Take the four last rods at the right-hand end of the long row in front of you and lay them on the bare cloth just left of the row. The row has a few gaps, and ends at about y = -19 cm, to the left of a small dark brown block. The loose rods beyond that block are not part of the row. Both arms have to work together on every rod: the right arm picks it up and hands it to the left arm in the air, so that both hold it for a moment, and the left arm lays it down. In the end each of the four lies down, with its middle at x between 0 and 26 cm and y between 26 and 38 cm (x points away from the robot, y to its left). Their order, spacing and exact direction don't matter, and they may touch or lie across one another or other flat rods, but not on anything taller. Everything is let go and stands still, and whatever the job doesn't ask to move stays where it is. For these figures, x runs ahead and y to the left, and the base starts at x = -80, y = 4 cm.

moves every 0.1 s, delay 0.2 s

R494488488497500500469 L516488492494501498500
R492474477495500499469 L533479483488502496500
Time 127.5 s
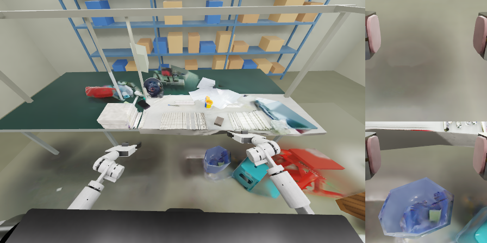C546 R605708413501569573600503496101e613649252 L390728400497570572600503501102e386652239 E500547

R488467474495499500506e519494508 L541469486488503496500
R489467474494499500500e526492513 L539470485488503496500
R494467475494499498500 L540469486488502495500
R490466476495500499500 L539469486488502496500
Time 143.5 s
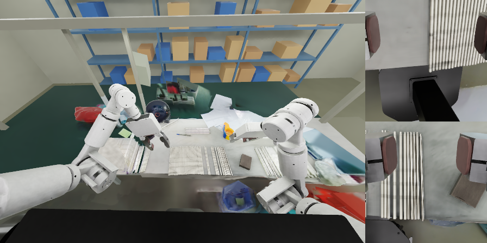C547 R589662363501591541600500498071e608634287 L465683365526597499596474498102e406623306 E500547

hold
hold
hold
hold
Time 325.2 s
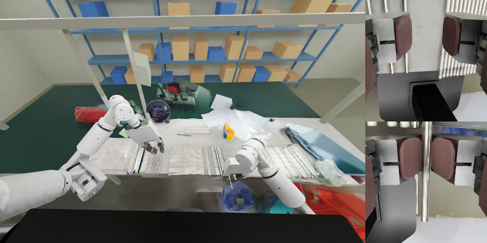C547 R582725325499600500600501498017e618647259 L462693362526597501597474502044e394627301 E500547

R501503500e494502496
R499502499
hold
hold
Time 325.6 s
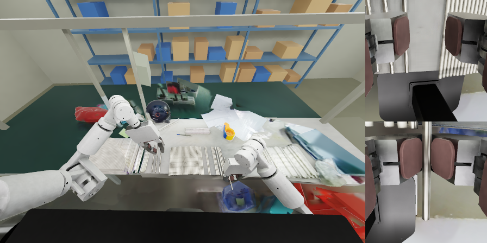C547 R582726325500600500600500498017e617648258 L462693362526597501597474502048e394627301 E500547

hold
L500499500500500500505
hold
hold
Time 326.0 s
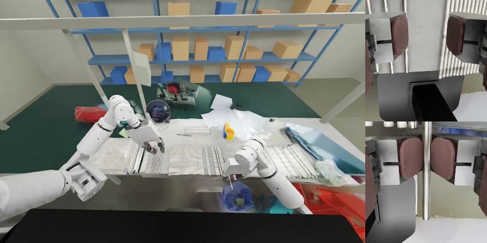C547 R582726325500600500600500498017e617648258 L462693362526597501597474502047e394627301 E500547

L500500500500500500507
hold
hold
L500500500500500500505
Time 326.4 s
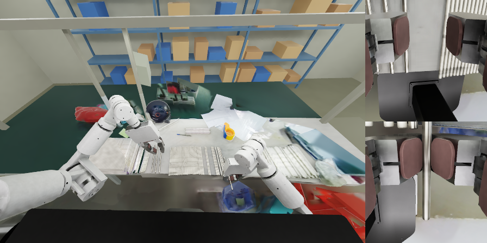C547 R582726325500600500600500498017e617648258 L462693362526597501597474502045e394627301 E500547

R500500500500500500530
R500500500500500500530
R500500500500500500510
L500500500500500500505
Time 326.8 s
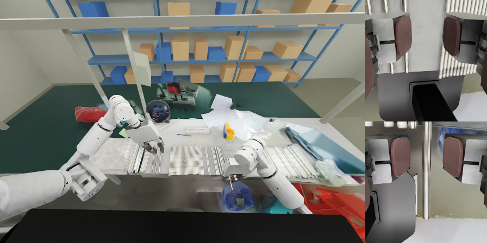C547 R582726325500600500600500498042e617648258 L462693362526597501597474502044e394627301 E500547

R499498499500500500505
R498497498
R499498499 L500500500500500500506
R500500502
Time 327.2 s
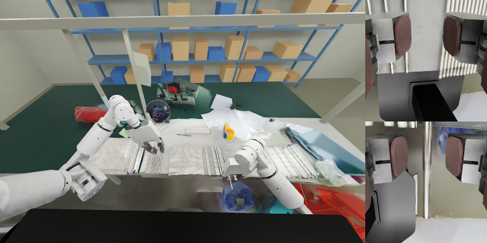C547 R582726325500600500600500498046e616648258 L462693362526597501597474502046e394627301 E500547

R500500503e493500500
R500500502e492501500 L500499500500500500507
hold
R500500501
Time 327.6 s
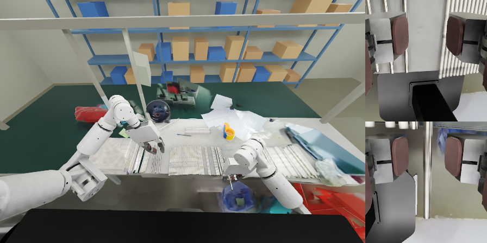C547 R582726325500600500600500498046e615648258 L462693362526597501597474502047e394627301 E500547

R500500503 L500500500500500500508
R500500503
R500500503
hold
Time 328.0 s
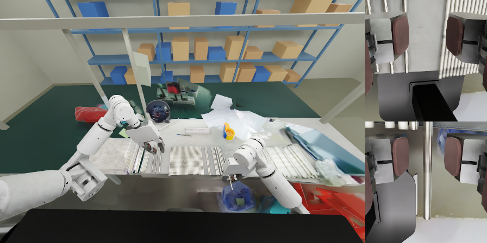C547 R582726326500600500600500498047e615648258 L462693362526597501597474502046e394627301 E500547

hold
hold
hold
L500500500500500500505
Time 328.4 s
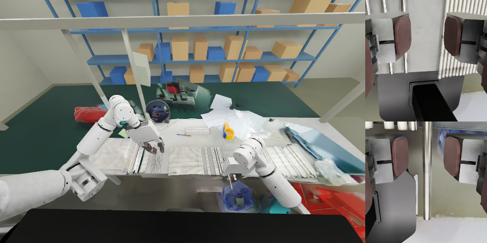C547 R582726326500600500600500497046e614648258 L462693362526597501597474502044e394627301 E500547

hold
hold
L500500500500500500507
hold
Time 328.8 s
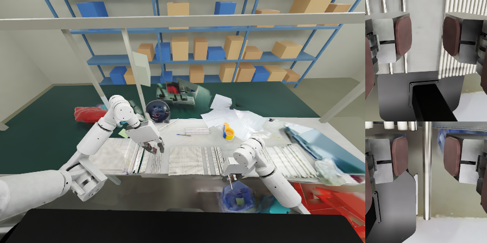C547 R582726326500600500600500497047e614648258 L462693362526597501597474502046e394627301 E500547

hold
L500500500500500500507
hold
R500499500500500500493
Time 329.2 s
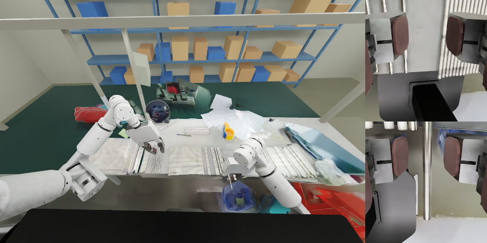C547 R582726326500600500600500497047e614648258 L462693362526597501597474502049e394627301 E500547

R500499500500500500493 L500499500500500500505
R500500501500500500496
R500500501500500500492
hold
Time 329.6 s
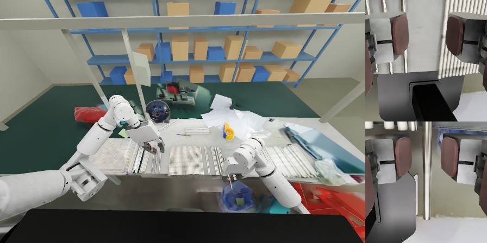C547 R582726326500600500600500497035e614648258 L462693362526597501597474502046e394627301 E500547

L499500500500500500505
hold
hold
R500500500500500500491 L500500500500500500506
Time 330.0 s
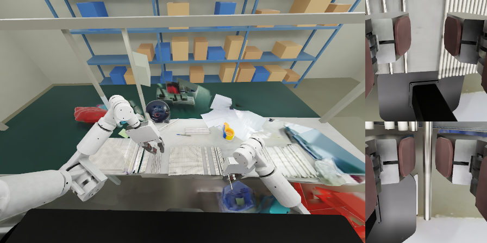C547 R582726326500600500600500497031e614648258 L462693362526597501597474502044e394627301 E500547

R501500500500500500491
hold
R500499500e493500500 L500500500500500500506
R500499500500500500492e493500500
